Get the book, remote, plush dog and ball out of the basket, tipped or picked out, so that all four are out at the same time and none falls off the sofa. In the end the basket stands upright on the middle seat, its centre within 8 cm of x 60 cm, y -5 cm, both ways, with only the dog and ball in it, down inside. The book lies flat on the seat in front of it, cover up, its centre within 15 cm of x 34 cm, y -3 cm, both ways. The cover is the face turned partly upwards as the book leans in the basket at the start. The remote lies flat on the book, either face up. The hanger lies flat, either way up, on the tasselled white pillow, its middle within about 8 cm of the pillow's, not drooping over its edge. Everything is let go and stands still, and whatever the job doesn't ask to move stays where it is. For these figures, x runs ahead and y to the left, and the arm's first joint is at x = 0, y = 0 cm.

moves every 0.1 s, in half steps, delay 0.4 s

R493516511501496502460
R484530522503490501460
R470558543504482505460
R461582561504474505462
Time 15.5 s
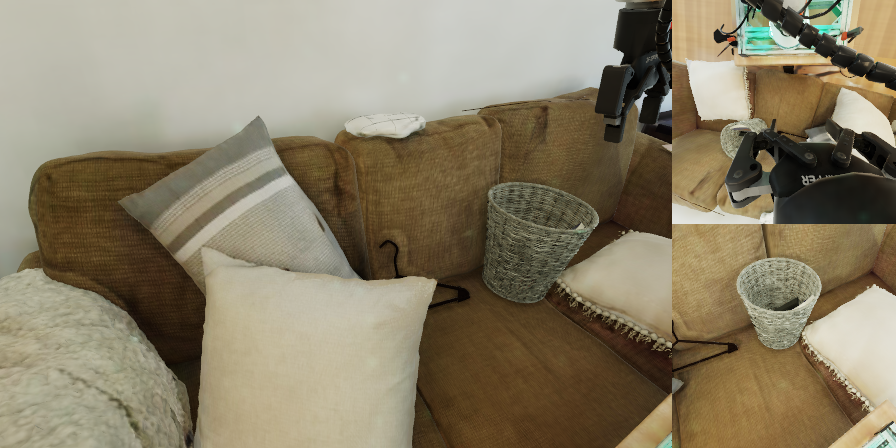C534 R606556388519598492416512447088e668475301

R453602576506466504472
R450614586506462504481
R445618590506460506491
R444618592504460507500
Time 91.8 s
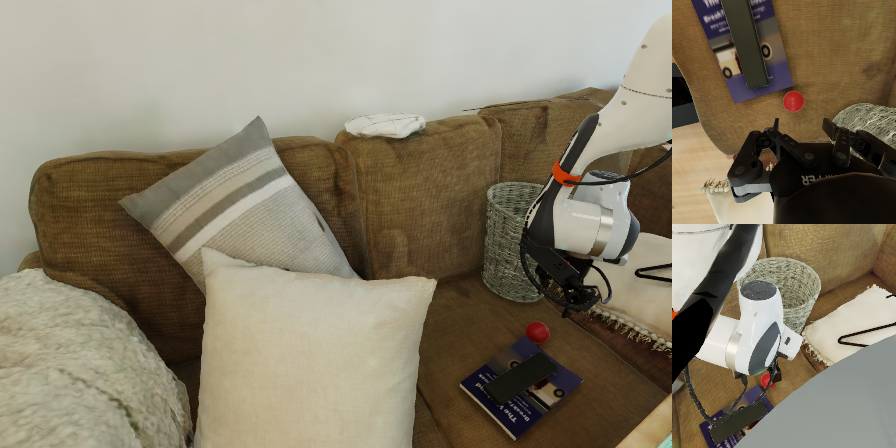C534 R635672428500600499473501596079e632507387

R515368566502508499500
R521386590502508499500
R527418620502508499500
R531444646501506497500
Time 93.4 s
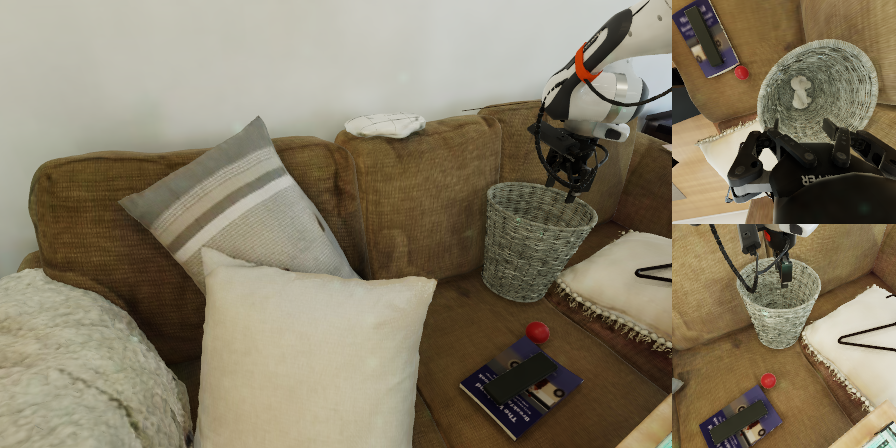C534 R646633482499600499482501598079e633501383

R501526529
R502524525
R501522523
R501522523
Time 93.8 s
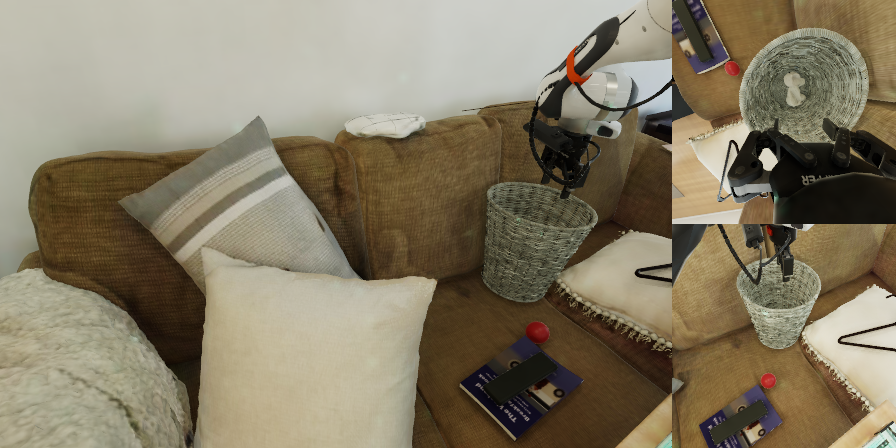C534 R647634488500600499482501598079e633506387

R503522522
R504522520
R503520516
R502516514
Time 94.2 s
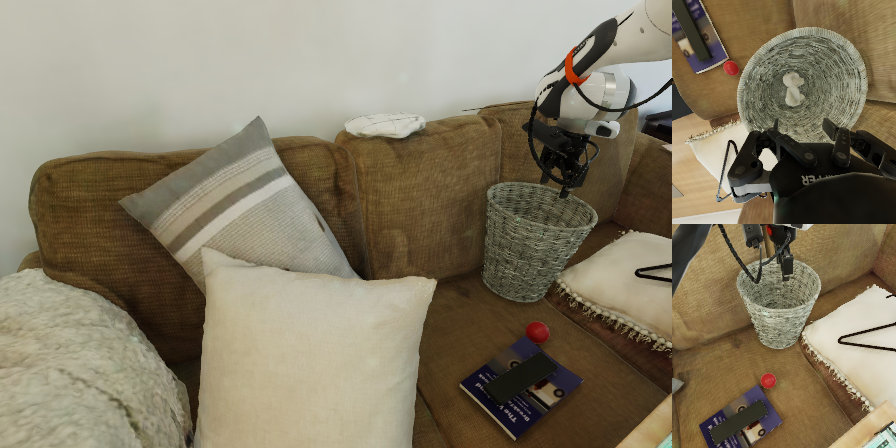C534 R646634488500600499482501598079e633506388

R501514515
R501514515
R502514514
R502516512
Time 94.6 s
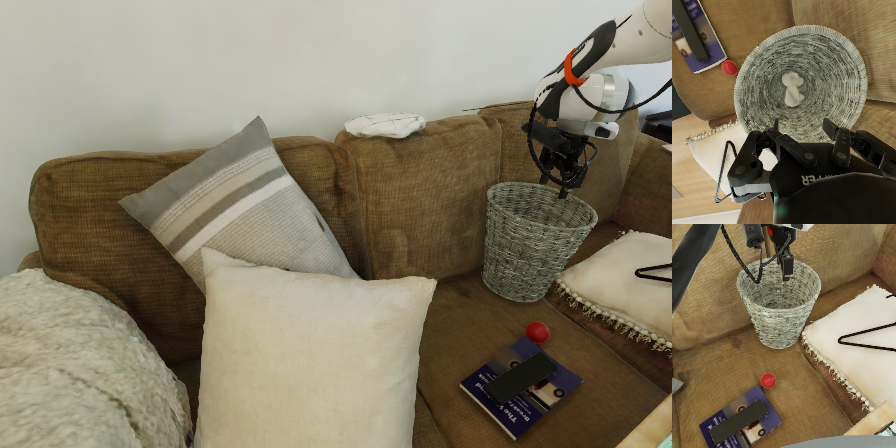C534 R647635489500600499482501598079e633507389

R502516512
R502516512
R502514512
R502514514
R504514511
R504512511
R501510510
R501508510
R501508510
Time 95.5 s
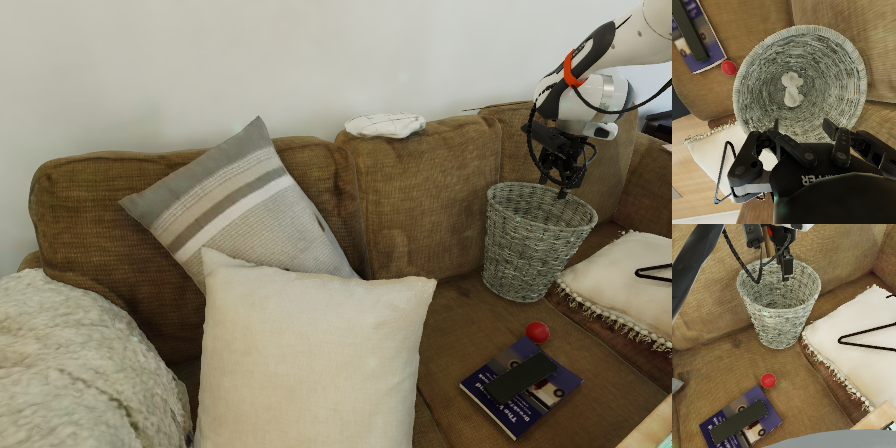C534 R647636490500600499482501598079e633508389

R501508508
R502510508
R502510508
R498528507499502503500
R496548506496502506500
R489582506494504513500
R487610506491506518500
R486638509488506521500
R487654511487508523500
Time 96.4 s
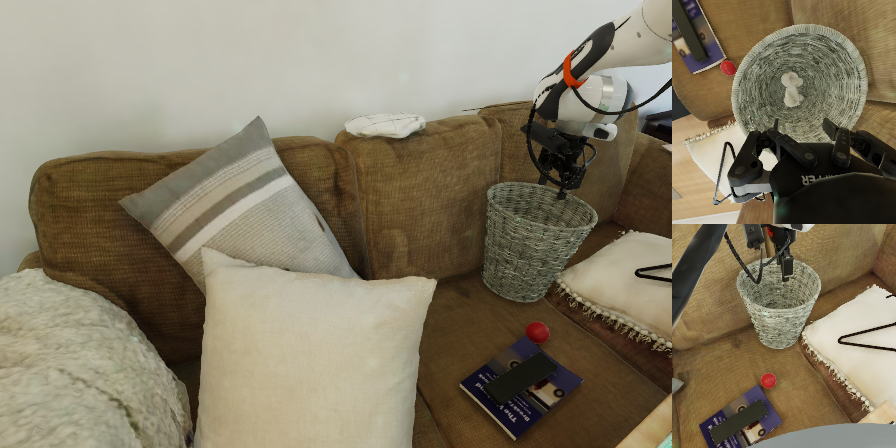C534 R646637489498600499482501598079e634510391

R488658514488506523500
R487656517490506520500
R489648518494504515500
R489642518496502512500
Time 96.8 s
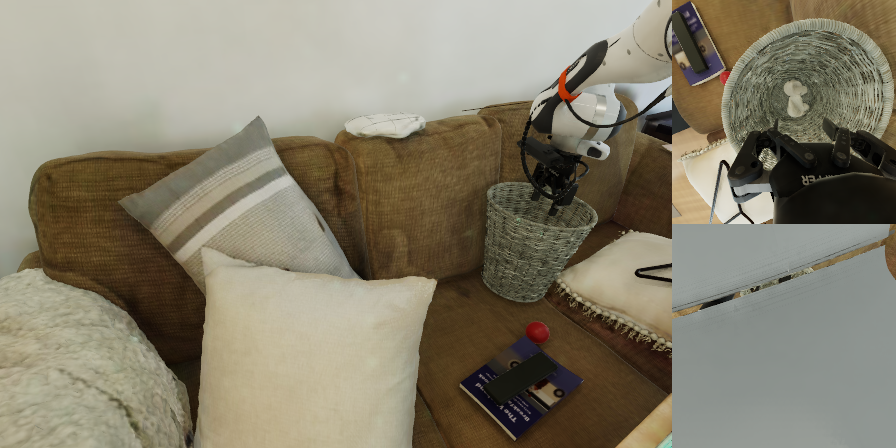C534 R643653488488599493486506599079e637519396

R493636517498500507500
R495634516
R497622518
R497612518
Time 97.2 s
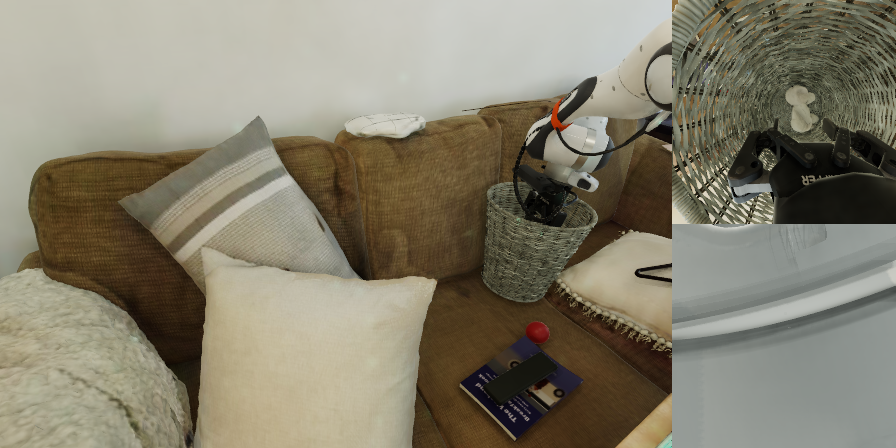C534 R642674487479597488489510599079e642535403

R497594516
R497580516
R496568514
R494562513
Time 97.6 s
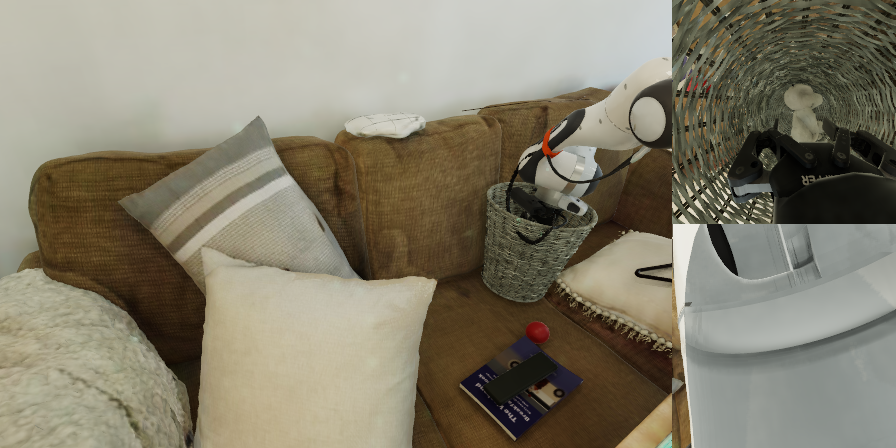C534 R641691487478597486488511599079e644550405

R492560509
R491560505
R493556504
R495550504
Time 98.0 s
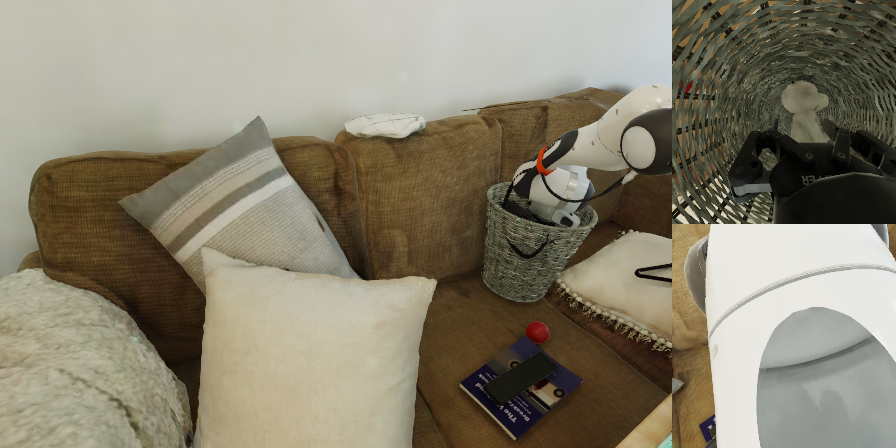C534 R640700488478596486487511599079e645560405

R497538505
R500528506
R502520506
R504514505
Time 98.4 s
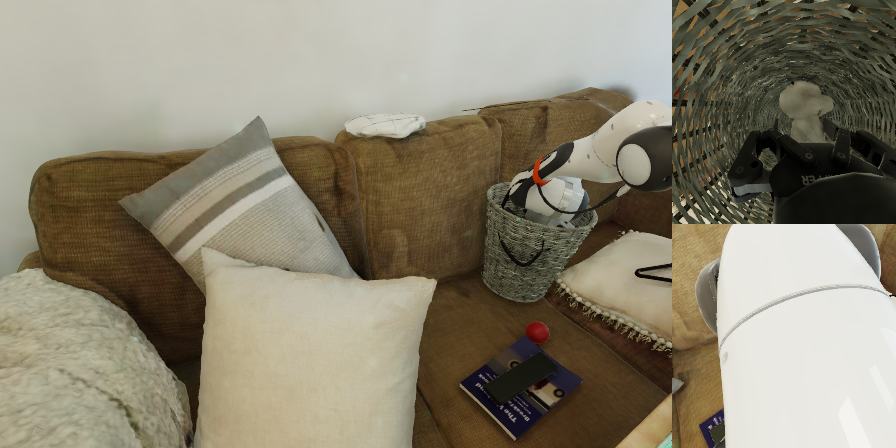C534 R639706487477596487487511599079e646566404

R503514503
R503514501
R502514499
R501514497
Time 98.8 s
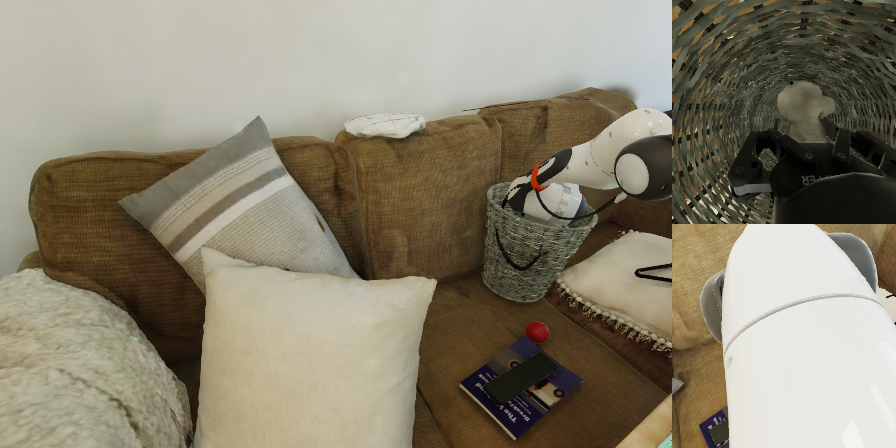C534 R638708488477597487487510599079e646569404

R501514497499504498460
R504514499499504498460
R504514499499504498460
R503514497499504498460
R503516497499504498460
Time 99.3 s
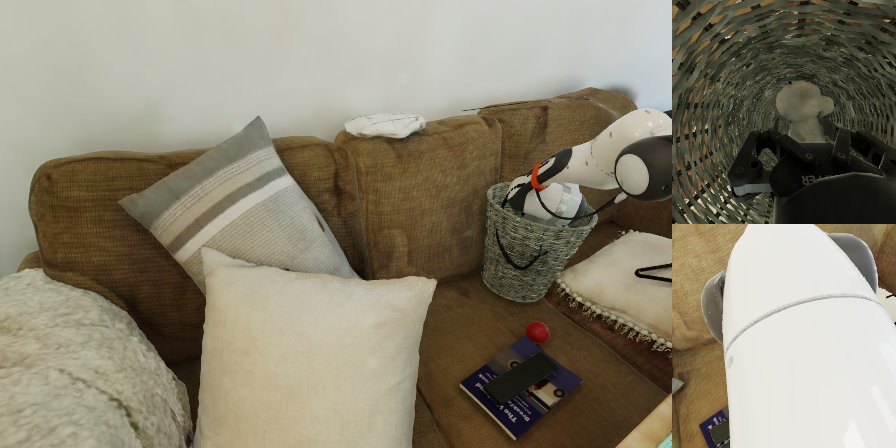C534 R638707488477597487487510599076e646569404

R503516495499504498460
R503516495499504498460
R503516495499504498460
R503516495
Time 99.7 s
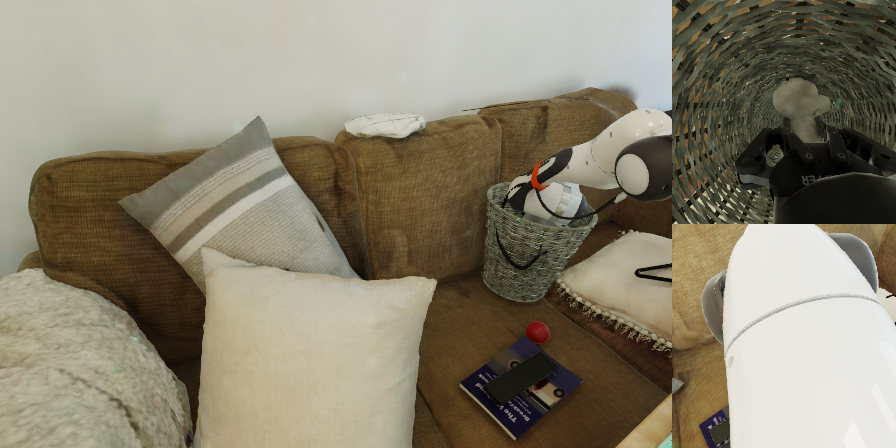C534 R638707489477597488487510599053e646569404

R503516495
R503516495
R503514495
R503514497
R503514495
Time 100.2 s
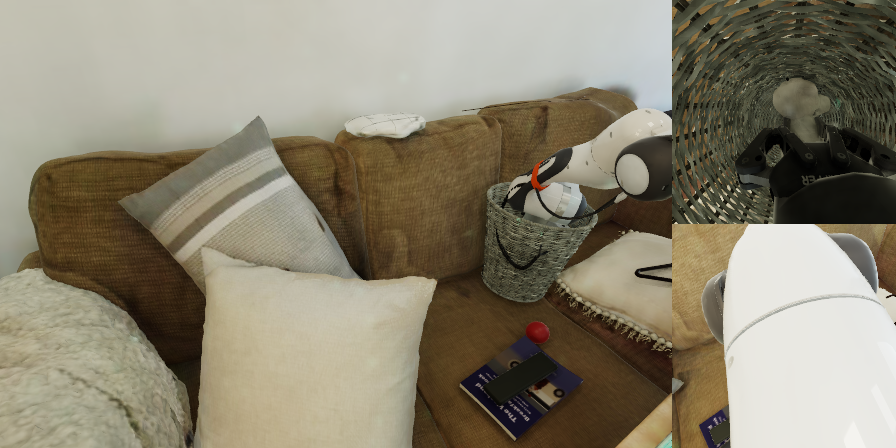C534 R638707489477597488488510599053e646569404

R503514495
R503514495
R503514495
R503514495
